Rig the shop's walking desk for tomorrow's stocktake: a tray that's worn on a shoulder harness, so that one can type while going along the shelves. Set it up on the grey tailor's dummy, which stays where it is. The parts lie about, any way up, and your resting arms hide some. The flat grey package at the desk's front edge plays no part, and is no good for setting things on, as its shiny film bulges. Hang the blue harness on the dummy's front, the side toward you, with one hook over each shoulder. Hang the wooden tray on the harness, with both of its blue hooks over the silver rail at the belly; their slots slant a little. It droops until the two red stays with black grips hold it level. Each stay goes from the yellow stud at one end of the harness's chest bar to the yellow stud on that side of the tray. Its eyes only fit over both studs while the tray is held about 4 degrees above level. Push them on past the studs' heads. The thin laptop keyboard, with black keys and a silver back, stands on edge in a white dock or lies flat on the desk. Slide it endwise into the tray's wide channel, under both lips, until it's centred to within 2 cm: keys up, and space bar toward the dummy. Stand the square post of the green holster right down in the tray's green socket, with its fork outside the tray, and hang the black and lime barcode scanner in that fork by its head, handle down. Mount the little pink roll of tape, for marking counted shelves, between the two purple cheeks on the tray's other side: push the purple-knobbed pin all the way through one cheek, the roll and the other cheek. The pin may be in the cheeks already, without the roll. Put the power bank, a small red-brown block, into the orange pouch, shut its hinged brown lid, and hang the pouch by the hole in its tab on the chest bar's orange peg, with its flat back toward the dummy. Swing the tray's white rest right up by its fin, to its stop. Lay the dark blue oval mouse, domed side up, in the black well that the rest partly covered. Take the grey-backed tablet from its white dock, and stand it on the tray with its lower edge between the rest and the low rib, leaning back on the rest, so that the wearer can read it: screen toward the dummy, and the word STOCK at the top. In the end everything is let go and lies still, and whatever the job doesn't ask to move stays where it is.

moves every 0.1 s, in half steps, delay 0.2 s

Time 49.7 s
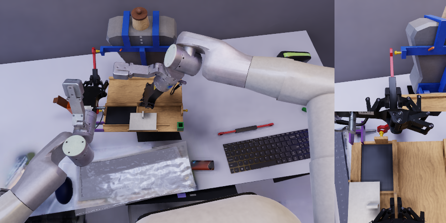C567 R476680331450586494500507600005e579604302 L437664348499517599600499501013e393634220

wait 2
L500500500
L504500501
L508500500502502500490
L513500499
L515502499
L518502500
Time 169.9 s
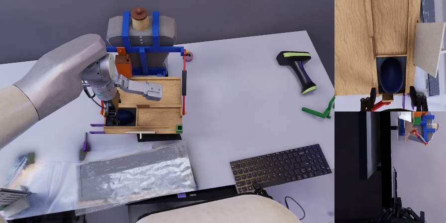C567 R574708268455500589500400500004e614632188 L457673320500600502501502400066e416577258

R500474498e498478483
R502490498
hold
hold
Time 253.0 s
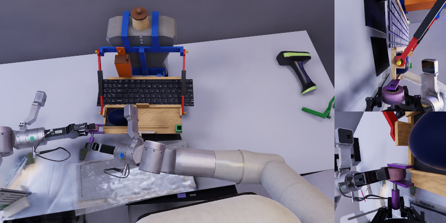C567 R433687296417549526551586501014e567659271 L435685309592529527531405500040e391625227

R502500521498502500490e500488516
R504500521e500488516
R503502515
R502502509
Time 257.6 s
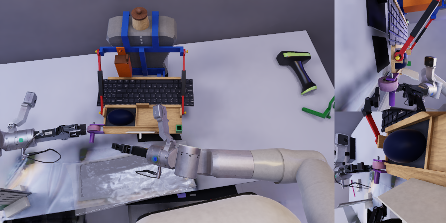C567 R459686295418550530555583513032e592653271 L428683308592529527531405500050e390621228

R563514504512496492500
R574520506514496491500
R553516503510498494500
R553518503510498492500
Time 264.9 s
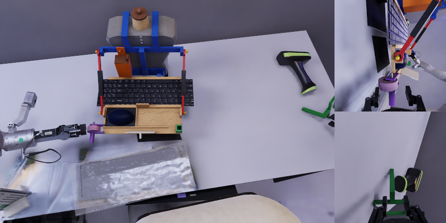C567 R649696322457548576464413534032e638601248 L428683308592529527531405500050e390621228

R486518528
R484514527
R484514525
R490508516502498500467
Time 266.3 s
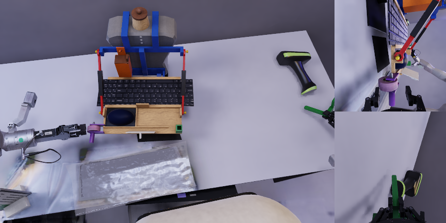C567 R645696329456548576464413534012e638601248 L428683308592529527531405500050e390621228

hold
R483492504496500499490
R470486508491500496490
R454470514489502494490
R443462518487504493490
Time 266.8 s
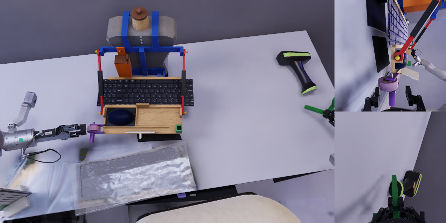C567 R643695329457550575463415536011e638597247 L428683308592529527531405500050e390621228

R452466514493502496490
R453466510493502494490
R445472508486504491490
R431460514485502493490
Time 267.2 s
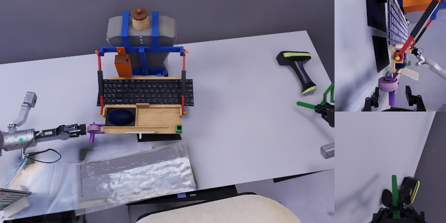C567 R633690331462559571460420545011e638586244 L428683308592529527531405500050e390621228

R451468510491502496490
R451470508493502494490
R444474504488504491490
R429464507487504493490
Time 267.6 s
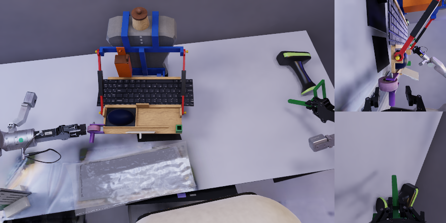C567 R623685333467568566457427554011e636578240 L428683308592529527531405500050e390621228

R450472505491502494490
R448474503493502494490
R442476502490506492490
R426468502487504493490
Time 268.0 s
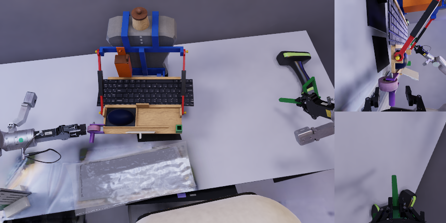C567 R612680333473575560455435561011e635574238 L428683308592529527531405500050e390621228

R446476502491502496490
R447476501493502494490
R440478495490506492490
R423472497489506494490
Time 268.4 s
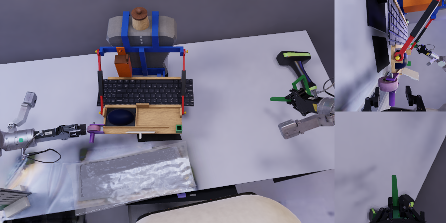C567 R601676333480582554454443569011e635574238 L428683308592529527531405500050e390621228

R443480500493502496490
R439480497495502497490
R438480493489508494490
R420476493489506495490
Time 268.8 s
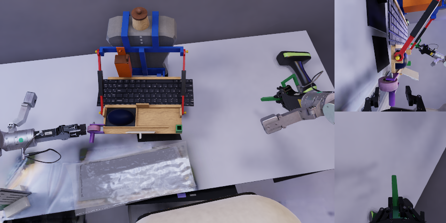C567 R590671332488587549455452575011e636579241 L428683308592529527531405500050e390621228

R439484497494502499490
R436488494494502499490
R435486488489508494490
R410478488490508500490
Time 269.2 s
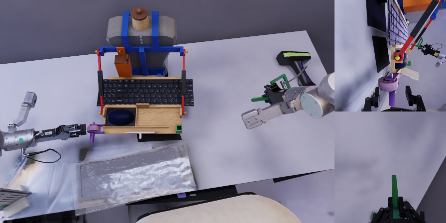C567 R579668330496590542456460580011e637593248 L428683308592529527531405500050e390621228

R427480496495504503490
R434470504499504496490e468454579
R430464501497508493490
R423460497494512490490e436396607
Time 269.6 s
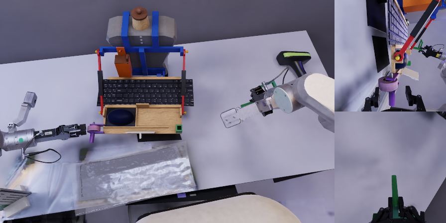C567 R567667326500594534460469586011e632606261 L428683308592529527531405500050e390621228

R438460503496510489490e439404591
R439456505499512485490e425398590
R434458504499512487490e414408581
R429466499498510489490
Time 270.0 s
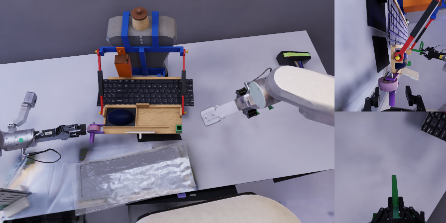C567 R555665323505596527465477591011e624596275 L428683308592529527531405500050e390621228

R449480497497506493490
R449490491495506495490
R442492483493514494490
R431490481492512492490
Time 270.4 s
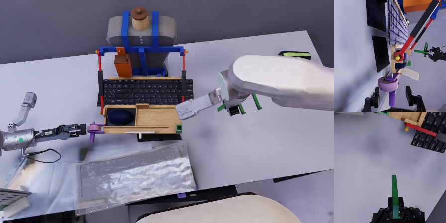C567 R543660321513597523471482594011e608582288 L428683308592529527531405500050e390621228

R453484498500510490490e394384499
R447484497502514490490e383396493
R438484493500516492490
R437488490498514491490
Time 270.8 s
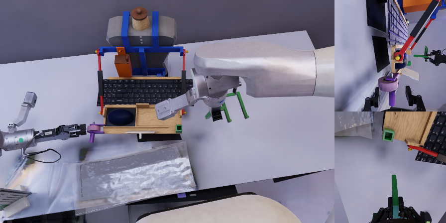C567 R532660316517598513479491597011e591567291 L428683308592529527531405500050e390621228

R454494494499510494490
R462498496499510496490
R465502492497512497490
R466502495498508498490
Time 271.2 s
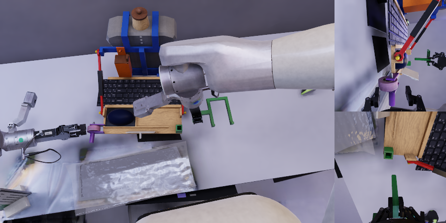C567 R521659312522597508488494599011e572557290 L428683308592529527531405500050e390621228

R475502494498506498490e454484488
R480500496498506498490e458484485
R485498503500506498490
R485500501
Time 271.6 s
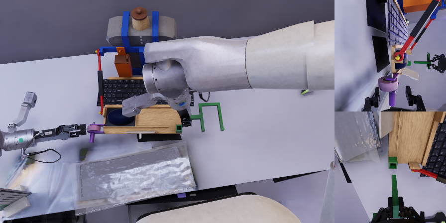C567 R514659310524597503495498600011e562554288 L428683308592529527531405500050e390621228

R486502499500504498490e467486482
R485502495498504500490e462484479
R489498504502504498490
R491498502
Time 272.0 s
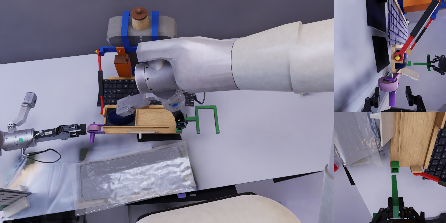C567 R511660308524597501498499600012e557553286 L428683308592529527531405500050e390621228

R496500501
hold
Re493496494
Re493496494
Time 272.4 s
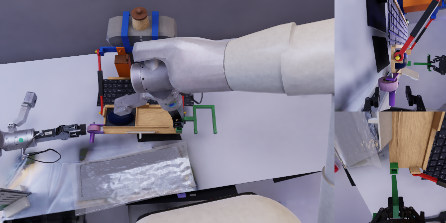C567 R510659309524597502499498600012e554552285 L428683308592529527531405500050e390621228

R501498504
hold
hold
hold
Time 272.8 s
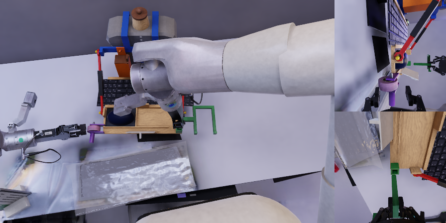C567 R510659308524597502499499600012e554551284 L428683308592529527531405500050e390621228

R499502504
R497506503
R495510503498502498490
R493514503
R498510502
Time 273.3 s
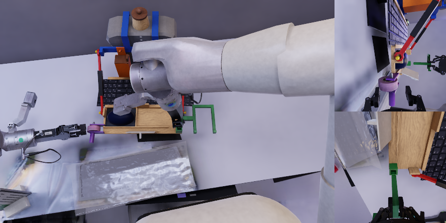C567 R509660309525597502500498600012e553552284 L428683308592529527531405500050e390621228

R500510500
R500514498
R500516498
R500516498
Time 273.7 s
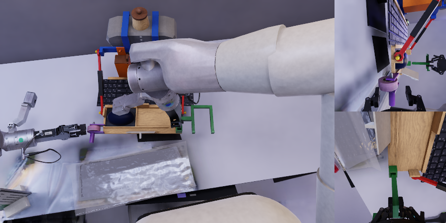C567 R509662309525597502500498600012e551553285 L428683308592529527531405500050e390621228

R500516498
R502518498
R500516498
R500516498
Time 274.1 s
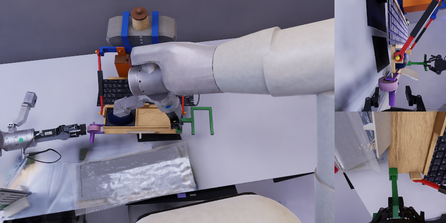C567 R509664309526597502500498600012e551555286 L428683308592529527531405500050e390621228

R500516498
R500514498
R500514498
R500516500
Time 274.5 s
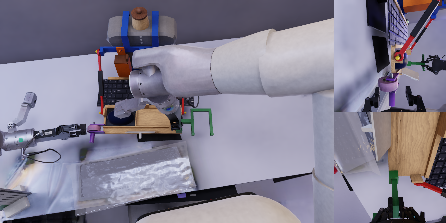C567 R509667309525597502500498600012e550556287 L428683308592529527531405500050e390621228

R500516498
R500510498
R500506498
R500500500
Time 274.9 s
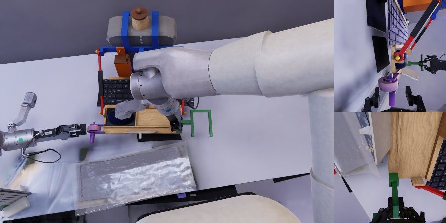C567 R509669309526597502500498600012e550557288 L428683308592529527531405500050e390621228

hold
hold
hold
R500502500500500500516
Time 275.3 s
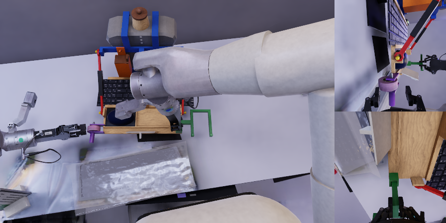C567 R509669309525597501500499600012e550557288 L428683308592529527531405500050e390621228

R500502500500500500516
R500500500500500500513
hold
hold
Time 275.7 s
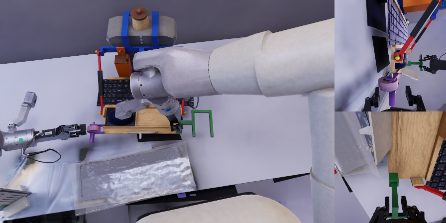C567 R509669310525597501500499600024e550557288 L428683308592529527531405500050e390621228

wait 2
R496480499
R490460500
R483448502
R483448502
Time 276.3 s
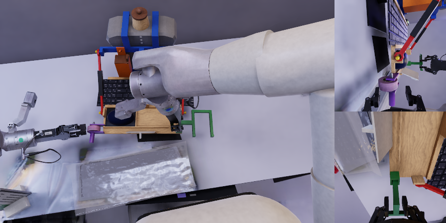C567 R509667309526597500500499600026e550556287 L428683308592529527531405500050e390621228

R489468504
R495488503
hold
hold
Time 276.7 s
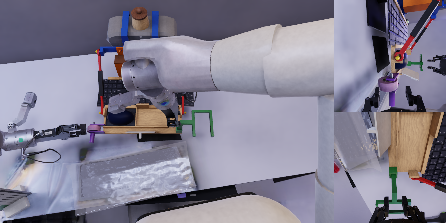C567 R506659309525597501500499600026e550553284 L428683308592529527531405500050e390621228

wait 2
R513498513502504502540
R526496530505506505540
R541496546507510508531
R548496550506512510513
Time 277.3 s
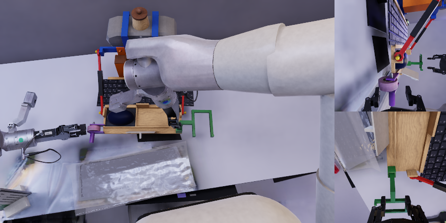C567 R508659311524597502501497600047e552552285 L428683308592529527531405500050e390621228

R550496550506514510500
R550498550506514510500
R552500550506514510500
R556500551508514510500
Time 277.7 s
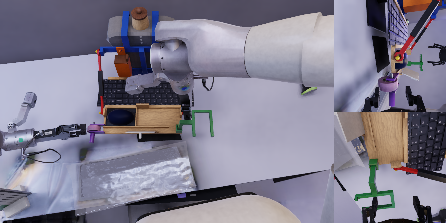C567 R517658321518598505510493599069e562552286 L428683308592529527531405500050e390621228

R539500535507510508500
R540508533505510505500e551520511
R549516539507512506500e560530515
R556524543507516508500
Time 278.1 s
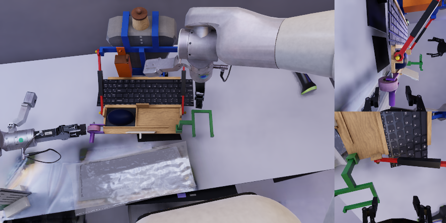C567 R526658331513599510518488598069e572553287 L428683308592529527531405500050e390621228

R539518527503510507500
R541522526503512505500
R550526534505514503500
R560532534505516503500e557546511
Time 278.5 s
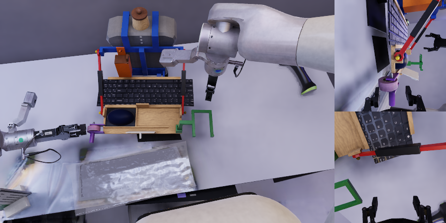C567 R535661338510599513527484595069e582557289 L428683308592529527531405500050e390621228

R543522526506512501500e549542511
R542526522503514503500
R549528527506516501500
R563532532506520501500
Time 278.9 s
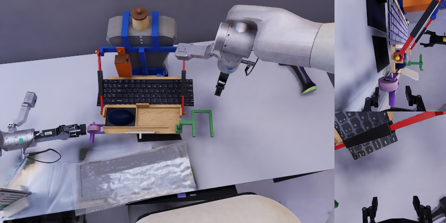C567 R544666344510598517535480591069e591564290 L428683308592529527531405500050e390621228

R545524520502514500500e534536503
R547524521502514498500e534538503
R554528526504516501500
R566530527504520499500
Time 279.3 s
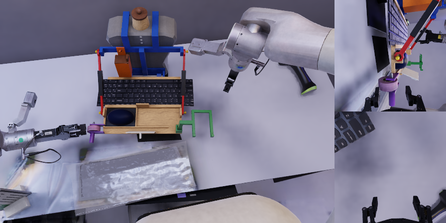C567 R554670350512597520545476586069e597569290 L428683308592529527531405500050e390621228

R549522521504514499500
R548522517502514498500
R560524524505518497500e525534497
R570526526505520495500e529540498
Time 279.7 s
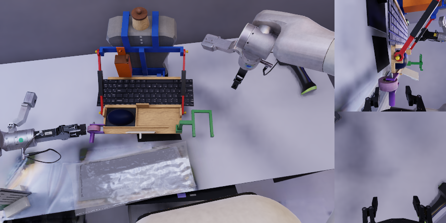C567 R564675355515596522553473580069e601574290 L428683308592529527531405500050e390621228

R550522515502514498500
R550520515503514497500
R560520524505518495500
R569526523505520495500
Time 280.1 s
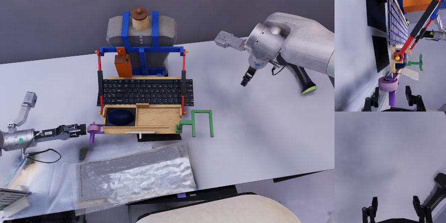C567 R576679359520595523561469573069e605579290 L428683308592529527531405500050e390621228

R550520515503514497500
R552520514503516497500
R561520520505518497500e513530499
R571524520505520495500e515534499
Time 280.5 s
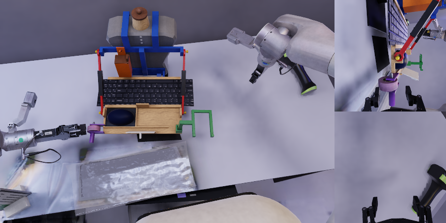C567 R586682364526594524568465564069e606583290 L428683308592529527531405500050e390621228

R553520512505516497500
R551520511505516497500
R562520518505518495500
R574522518506522493500
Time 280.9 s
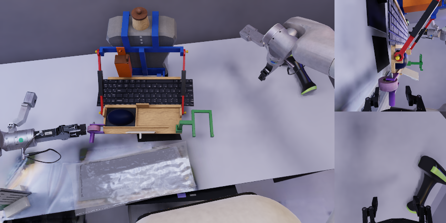C567 R598685367531592525574460554069e608587290 L428683308592529527531405500050e390621228

R551518511503516495500
R549518511505514497500
R560520515507518495500
R571520514506520493500
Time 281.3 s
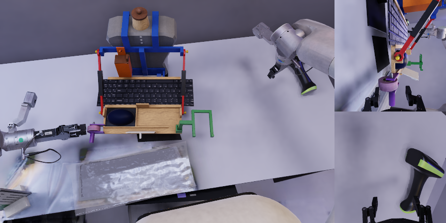C567 R609688371537590524579456543069e607591291 L428683308592529527531405500050e390621228

R551518509505514495500
R541516509505512497500
R538516506505514497500
R536514506505512497500
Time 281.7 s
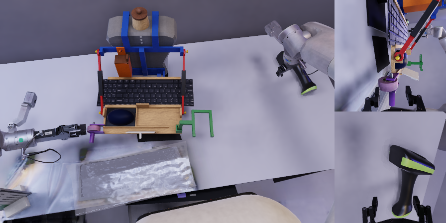C567 R621692374543587523582452531069e606595292 L428683308592529527531405500050e390621228

R528512504503508497500
R524510503503508497500
R518508504502506498500
R516508501500504498500
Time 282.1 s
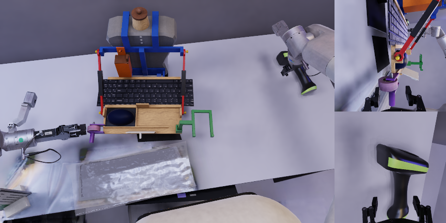C567 R627694375546586523583449524069e605598293 L428683308592529527531405500050e390621228

R516506503502504498500
R514506503502504498500
R516506501502506498500
R510504502
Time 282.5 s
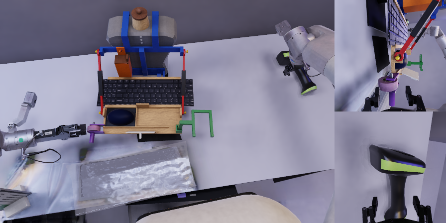C567 R630695375548585522583448520069e604599293 L428683308592529527531405500050e390621228

R506504501
hold
hold
hold
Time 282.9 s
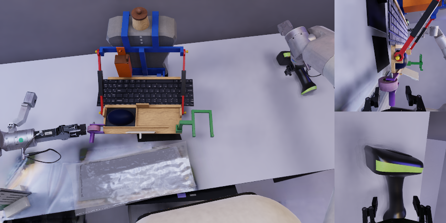C567 R632695376549585522583448518069e604601294 L428683308592529527531405500050e390621228

hold
R512514503
R521528505
R526534502
R522532503
R518528504
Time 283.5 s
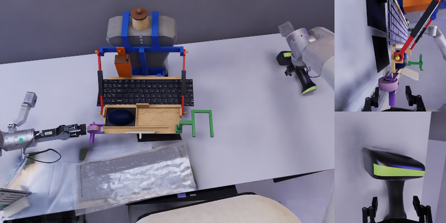C567 R634699377548585523584448518069e602603294 L428683308592529527531405500050e390621228

R518528504
R512518501498500498460
R507506497498500498460
R500500498498500500460
